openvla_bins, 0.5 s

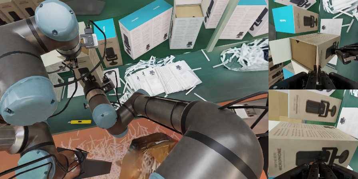R -233 -59 713, -45 -50 74, 28 70 65, 1. L -247 -135 589, -30 2 95, 19 98 4, 3. Camera 749, -9 -46 -88

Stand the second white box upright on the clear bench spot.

144 163 107 128 128 128 4 145 171 122 90 135 129 0
